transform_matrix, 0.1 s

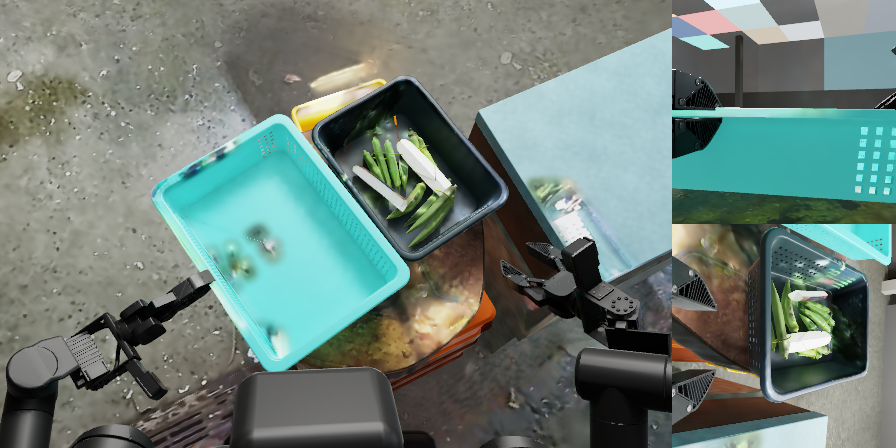R 412 -347 266, 62 44 -65, 57 -82 0, 56. L 354 218 267, 62 -79 0, 0 0 -100, 8. Camera 58 -32 1334, 36 2 -93, 3 -100 -1
right matrix: 0.530 0.574 0.624 0.412 0.374 -0.819 0.436 -0.347 0.761 0.002 -0.649 0.266; gripper: 0.056
left matrix: -0.787 0.001 0.616 0.354 -0.616 0.005 -0.787 0.218 -0.004 -1.000 -0.003 0.267; gripper: 0.008

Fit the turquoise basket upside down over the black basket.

right matrix: 0.531 0.574 0.623 0.412 0.374 -0.819 0.436 -0.347 0.761 0.001 -0.649 0.266; gripper: 0.057
left matrix: -0.788 0.002 0.616 0.354 -0.616 0.003 -0.788 0.217 -0.003 -1.000 -0.001 0.272; gripper: 0.000
